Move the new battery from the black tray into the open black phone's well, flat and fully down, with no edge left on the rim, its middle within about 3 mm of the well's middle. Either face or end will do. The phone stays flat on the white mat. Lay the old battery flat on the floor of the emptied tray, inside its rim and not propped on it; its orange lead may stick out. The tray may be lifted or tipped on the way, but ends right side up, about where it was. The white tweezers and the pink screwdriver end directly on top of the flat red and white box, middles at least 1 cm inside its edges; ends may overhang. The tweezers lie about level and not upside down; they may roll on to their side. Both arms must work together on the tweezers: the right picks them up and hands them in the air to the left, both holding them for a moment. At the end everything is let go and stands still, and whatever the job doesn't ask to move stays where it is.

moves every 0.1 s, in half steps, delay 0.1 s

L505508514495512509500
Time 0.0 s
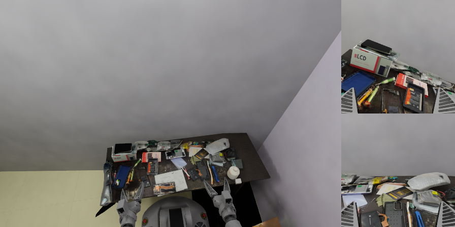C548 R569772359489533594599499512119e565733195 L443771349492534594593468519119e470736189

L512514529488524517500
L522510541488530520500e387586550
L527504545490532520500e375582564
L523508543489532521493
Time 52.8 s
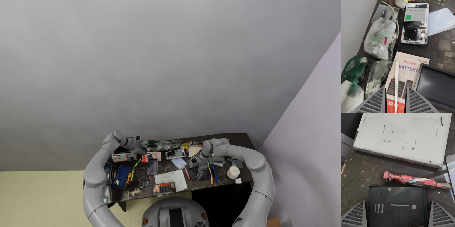C548 R544818387477596487454501589093e608695337 L455796424547585523531508405028e419686328

hold
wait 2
R500500500500500500495
R500500500500500500495
R500500500500500500490
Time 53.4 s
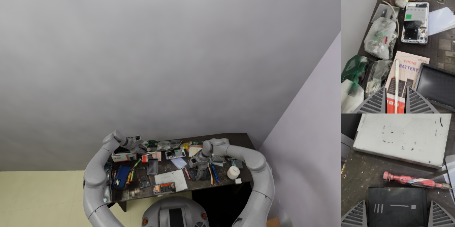C548 R544818387477596487454501589088e608695337 L455797424547585522531508405028e419686328

R500500500500500500490
R500500500500500500490
R500500500500500500490
R500500500500500500495
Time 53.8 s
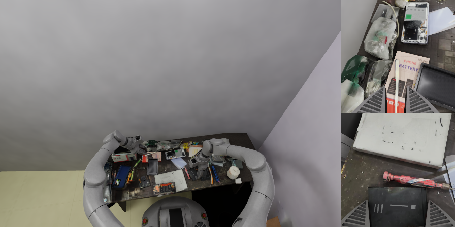C548 R544818387477596487454501589084e608695337 L455797424547585522531508405028e419686328

R500500500500500500495
R500500500500500500495 L489492473498500501500
R500500500500500500505 L477484447495500504500
L469478448
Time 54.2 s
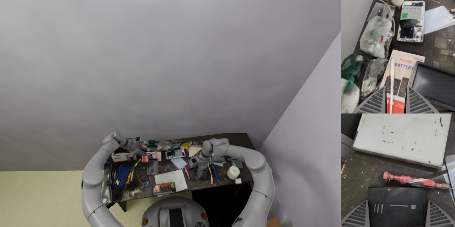C548 R544818387477596487454501589084e608695337 L453796418546587520530506405028e415683325

R500490500 L469476448497498502500
R500482500 L467478442
R502478499 L469476448497498502500
R488460501500504500500 L469476448497496502500
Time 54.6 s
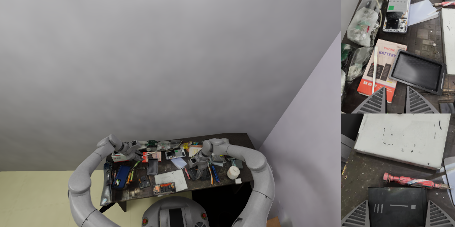C548 R543816387477596487453500588084e608693337 L448793407544588518530504405028e406678315

R475442504500508500500 L470476442497498502500e453488443
R471438508501506502500 L471478446497498502500e456494443
R455464510502508503500 L473482445497498502500
R437488513501512504500 L474482444497498502500
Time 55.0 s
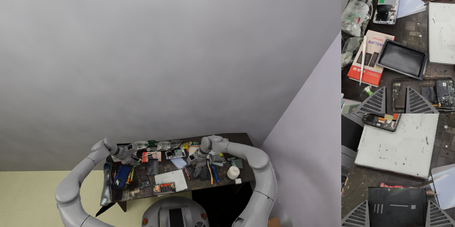C548 R537806389474596489458499591084e607689337 L443789395542589515530502405028e399676306

R429500512501514504500 L473480442497498502500
R458504505500510500500 L483484465
R458504505500510500500 L494490489
R441502508500512503500
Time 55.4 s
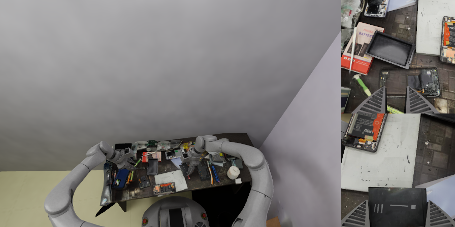C548 R525806391472596492465497594084e602689340 L439787388541590515531501405028e395674299

R429504510501514504500
R458506505501510502500
R458506505500508500500
R441504508500512503500
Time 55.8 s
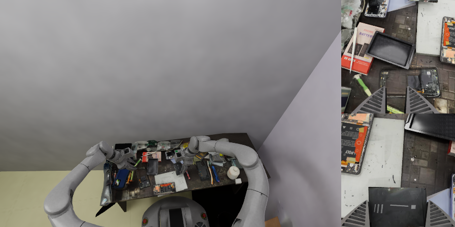C548 R514806393469595495472495596084e596691343 L439787388541590515531501405028e394674299

R427504511501514504500
R460506503500510500500
R458504505500508500500 Le506490505
R442502510500512503500 Le506488505
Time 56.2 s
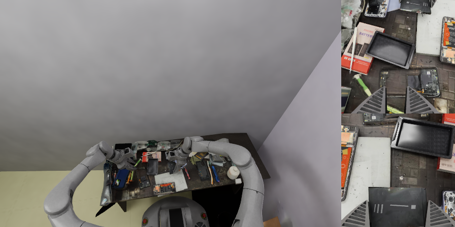C548 R502806396467594499479494598084e589693345 L439788386540591513531500405028e395674299

R429504510501514504500 L504488512
R460508503501510502500 L505492509
R458506502498508501500 L504496505
R443504509500512503500 L504498505
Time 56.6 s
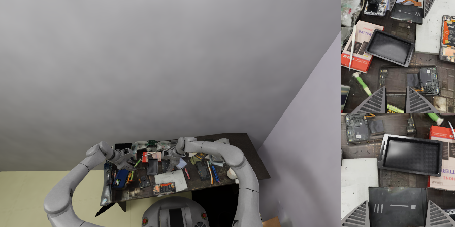C548 R491806398464593502487493599084e582696346 L439787387540590514531501405028e395673299

R432504510501514504500 L505498504
R458508502500508500500 L505498504
R467506500500506500500 L505498504
R465504504498508501500 L505498504
